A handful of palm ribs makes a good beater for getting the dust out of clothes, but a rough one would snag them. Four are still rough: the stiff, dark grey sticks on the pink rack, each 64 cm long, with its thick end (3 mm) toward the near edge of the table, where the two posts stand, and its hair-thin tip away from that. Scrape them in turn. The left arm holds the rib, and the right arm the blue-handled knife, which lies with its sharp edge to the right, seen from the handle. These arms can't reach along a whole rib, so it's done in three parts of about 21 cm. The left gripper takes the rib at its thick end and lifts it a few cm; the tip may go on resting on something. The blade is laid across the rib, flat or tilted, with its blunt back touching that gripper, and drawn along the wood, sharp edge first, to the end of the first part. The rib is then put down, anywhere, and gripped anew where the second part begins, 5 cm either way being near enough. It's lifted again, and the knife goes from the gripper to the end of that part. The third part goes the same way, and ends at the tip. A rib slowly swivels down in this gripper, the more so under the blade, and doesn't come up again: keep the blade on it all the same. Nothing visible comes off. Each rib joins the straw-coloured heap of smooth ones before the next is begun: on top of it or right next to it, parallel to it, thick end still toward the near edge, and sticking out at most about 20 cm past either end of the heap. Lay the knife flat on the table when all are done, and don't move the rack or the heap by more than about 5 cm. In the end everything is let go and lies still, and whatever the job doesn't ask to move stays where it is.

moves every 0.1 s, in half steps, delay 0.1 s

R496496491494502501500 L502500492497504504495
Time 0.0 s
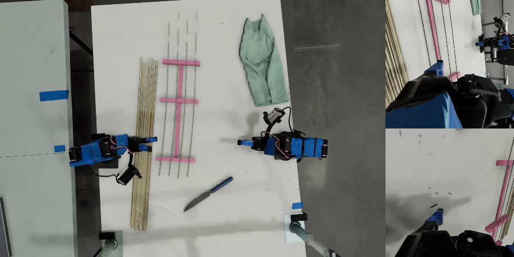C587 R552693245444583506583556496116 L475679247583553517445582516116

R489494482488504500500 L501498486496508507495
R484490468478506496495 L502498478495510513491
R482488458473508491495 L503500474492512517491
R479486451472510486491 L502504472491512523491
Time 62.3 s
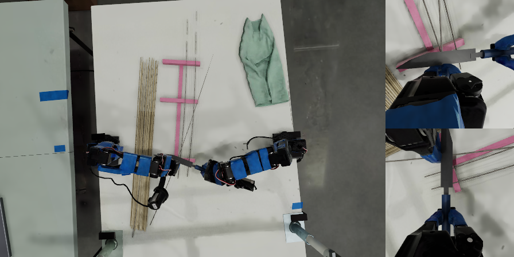C587 R515681222467594491466479408015 L493683225532595494412532534002

R521502555507504495490
R521500566507508497490
R521502568505512497490
R521504566505512497490
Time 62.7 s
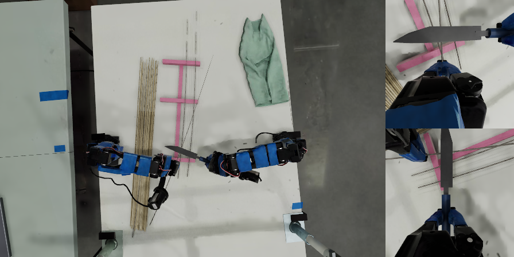C587 R519681231468595495464483408015 L493683225532595494412532534002

R521506566505512495490
R521508566505512495490
R521508566505510495490
R521508566505512497490
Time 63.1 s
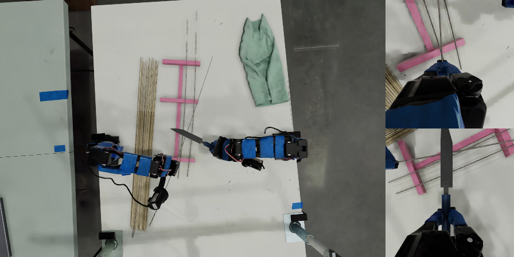C587 R523682243469595500457486411015 L493683225531595495411531534002

R521510566505512495490
R519510565505510495490
R521510566505512497490
R526512564505512497490
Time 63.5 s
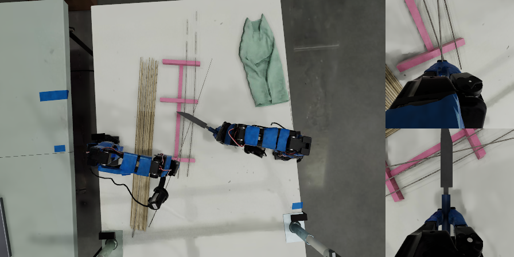C587 R526683256472596506450490414015 L493683225531595495411531534002

R520490551503510496490
R513464537503506496490
R519460538505496497490 L491496506499494504500
R530470543509490496490 L482494517498486510500
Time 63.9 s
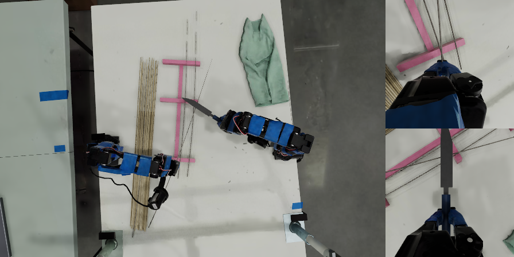C587 R530680265473596510447494416015 L493683225532595494412532534002

R541478549509488494490 L471494525499478514500
R543480552511484494490 L464494527498476518500
R538486544509488494490 L461498529500474520500
R530492533505492495490 L461500531500474522500
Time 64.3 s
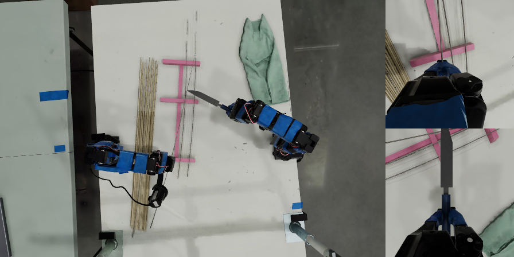C587 R537676275475596514456502410015 L488681229524597497405524522002

R517498518 L465518534502478523500
R507500506 L470534535502480523500
L480556531502490523500
R504500501 L491566525500498518500
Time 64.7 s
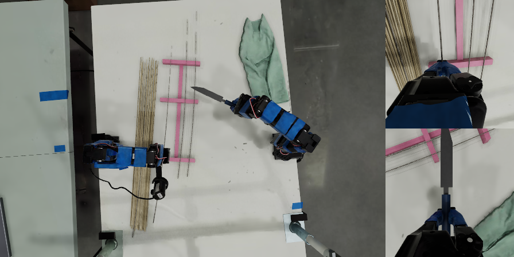C587 R539675278476596516458505409015 L482685236510600500401509509002

R504500501 L492560509501502515500
R504498501 L493546496500502508500
L493524496499502504514
L490510498499502504511
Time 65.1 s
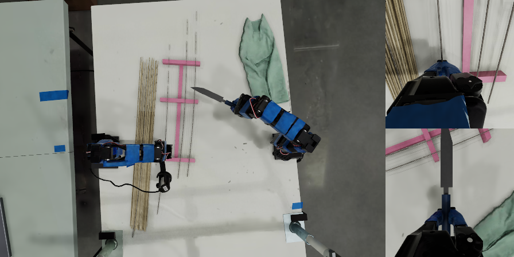C587 R540675278477596516458505409015 L482695238503600500400503508003

L494482511500500502509
L496464522
L501468547500498500500
L501482567
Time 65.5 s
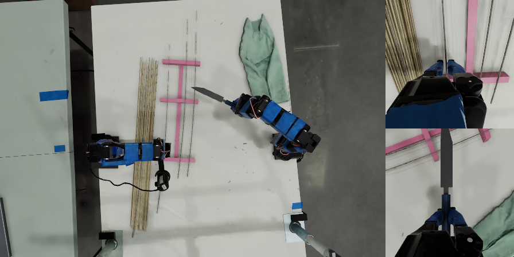C587 R540675278477596515458505409015 L481692240501600500400501509013

L497492563500494502500
L499496563500492502500
L498502569
L497504577
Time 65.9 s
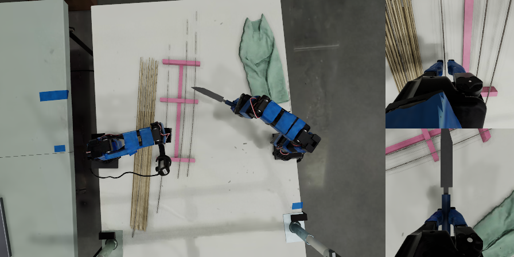C587 R540675278477596515458505409015 L482690255504600501400504507013

L495506575500494502500
L494506568500494502500
L494506558497496504500
L497504546
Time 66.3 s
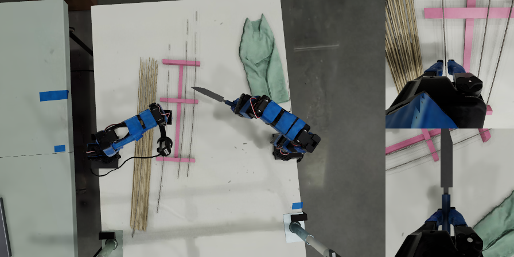C587 R540675278477596515458505409015 L482690267504600502400504505013

L495506524
L496504520498498502505
L498504522498498502505
L495504524
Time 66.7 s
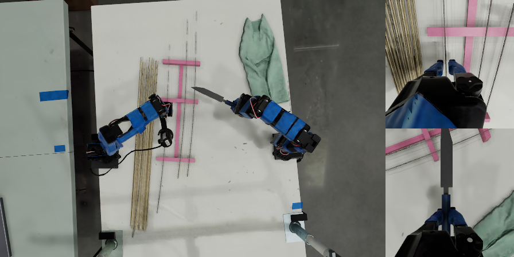C587 R540675278477596515458505409015 L482690273504600502400504503016

L494504517
L497504514
L497504514
L495504513
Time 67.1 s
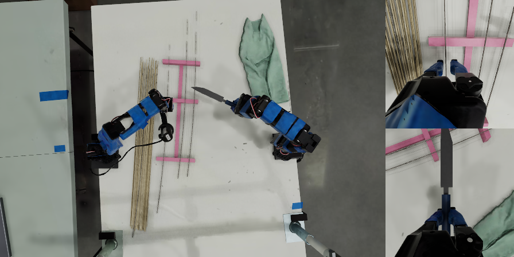C587 R540675278477596515458505409015 L482691277504600502400504502018

L495502515
L496504507
L498504502
L496502499
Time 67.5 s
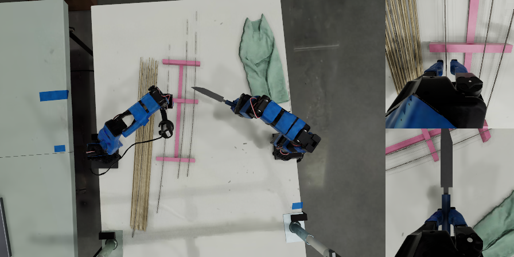C587 R540675278477596515458505409015 L482691279504600502400503502018

L496502499
L496502499
hold
hold
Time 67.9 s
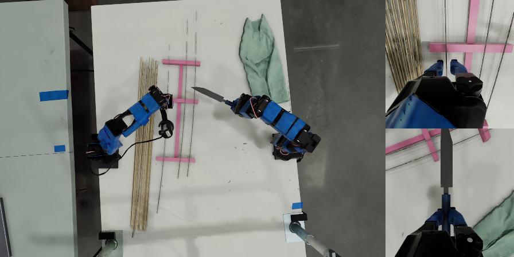C587 R540675278477596515458505409015 L482691279503600501400503502018

hold
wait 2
L504510499502500498500
L507520497503502496500
L505528497
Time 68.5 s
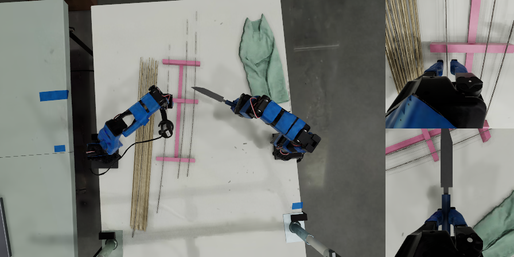C587 R540675278477596515458505409015 L482692279503600501400503502018

L503528495
L505516495500500502495
L511504496500498500495
L515500499500500500492
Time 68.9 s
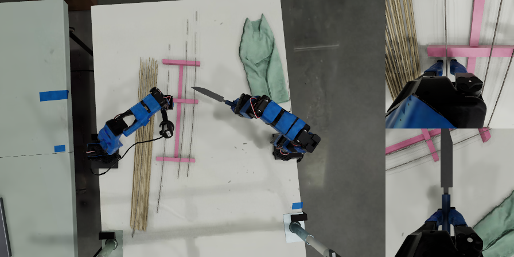C587 R540675278477596515458505409015 L482696280503600502400503502015

L511500494500500502494
L509502494500500500494
L505502495500500500495
L505500497500500500495
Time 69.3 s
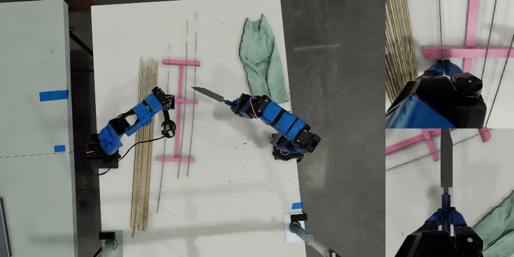C587 R540675278477596515458505409015 L484696280503600501400503503003

L505500495
L503500495
L501500496
hold
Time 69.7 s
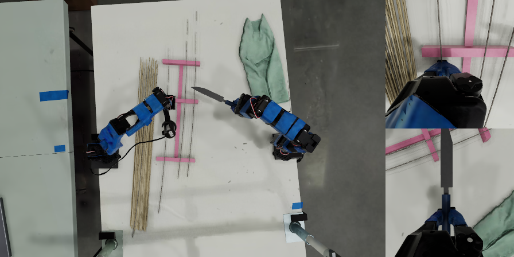C587 R540675278477596515458505409014 L484696280503600502400503503002

L503478495502500498506
L504458489503502496500
L511460466506506491500
L517468444509508486500
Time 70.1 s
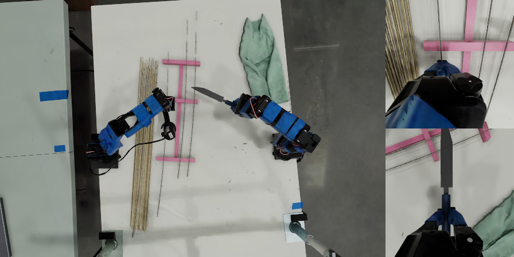C587 R540675278477596515458505409015 L484692277503600501400503503002

L512480449506510489500
L512482449507510487500
L514486440505510485500
L515484438505512485500
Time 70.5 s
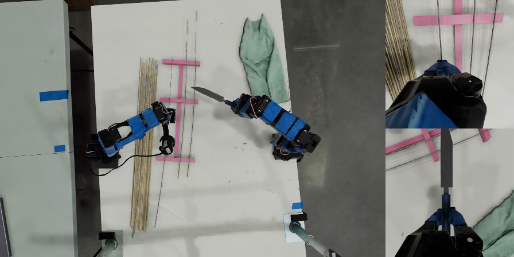C587 R540675278477596515458505409015 L486689266510599505401510509002

R491502486 L515484436504512482500
R482504470497498504490 L516482432502512482500
R480504465497496504490 L513484435501512484500
R475506452496494501490 L513484435499512484500
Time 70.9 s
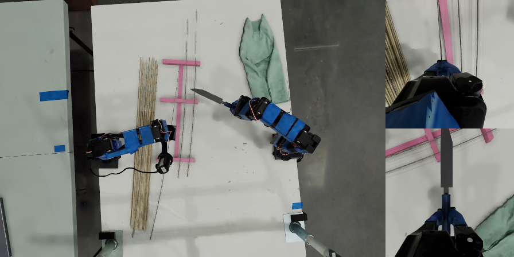C587 R539675275476596514459504409015 L489686253520598505403519516002

R468506445493494503490 L514484429497512483500
R468506445495494503490 L514486433497512483500
R469506443493494503490 L513486437497512485500
R466506436491494502490 L511486435495514485500
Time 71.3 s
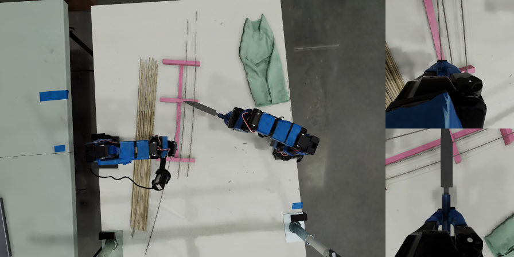C587 R533675265473596510461499408015 L491684240530595501407529522002

R467504440493494503490 L512486441495512487500
R467504440494492501490 L510488451494510489500
R464506436492492500490 L511492457496510491500
R469506441494494499490 L510492463496508491500
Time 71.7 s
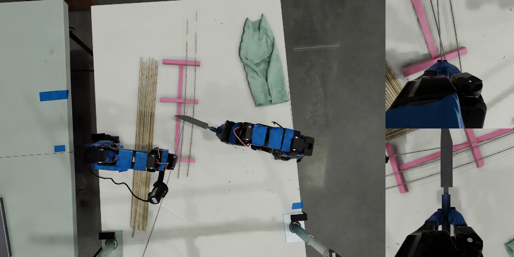C587 R526675253469595505465493407015 L493682229536593496411536528002

R472508439495494497490 L506496481497504493500
R468508436494494499490 L503504495
R471508441494492499490 L502506500
R477506451496496497490 L500506500
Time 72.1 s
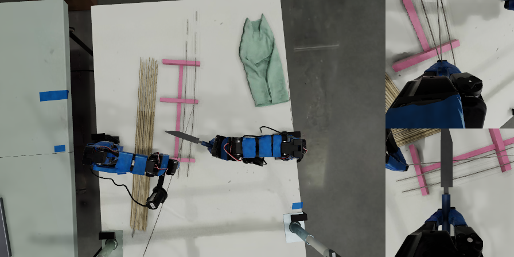C587 R519675242468595499469489406015 L494681225540591493413540530002

R480506457496496497490
R483506464
R488506469498496498490
R494506480
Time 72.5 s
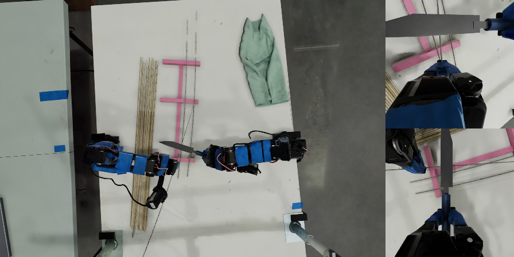C587 R515675235468595496471487405015 L494681225540591493413540530002

R499510484
R502514482498500498490
R502514480
R502512482498500498490
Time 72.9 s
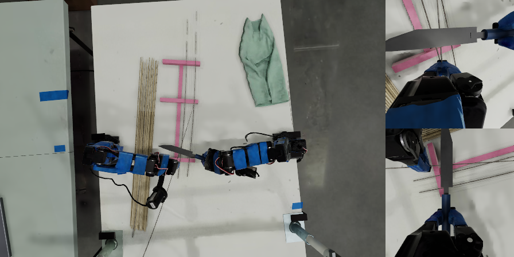C587 R515677232470595496471487405015 L494681225540591493413540530002

R500508482
R498508481498500502490
R499508485
R500506492
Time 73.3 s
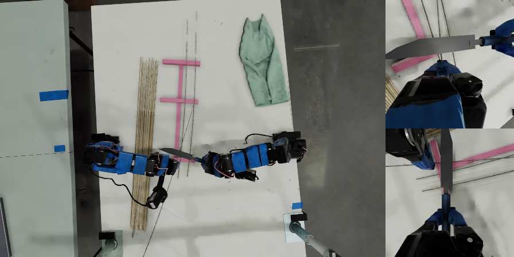C587 R514678229470595494471485405015 L494681225540591493413541530002

R501504494
R501502494
R499502494
R499500496
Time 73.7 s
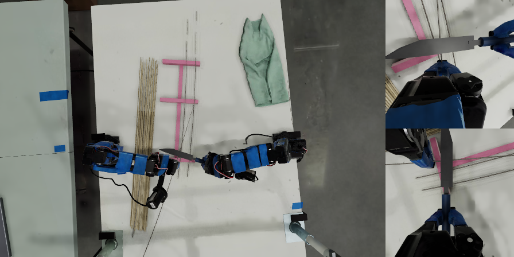C587 R515679229470595494471486405015 L494681225540591493413541530002

hold
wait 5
R500512490498502500490
R500524480
R504520472496500499490
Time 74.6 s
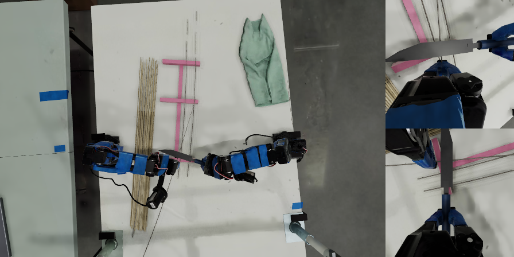C587 R514681226469595493470484406015 L494682225540591493413540530002

R506508469496500501490
R509504477
R506502489 L502496500
R509500514
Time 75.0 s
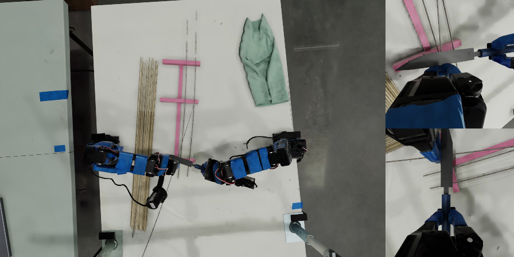C587 R515681223468594492469481407015 L494682225539592493413540530002

R513500537507498497490
R519500559507504495490
R520502571507508497490
R522504574507510497490
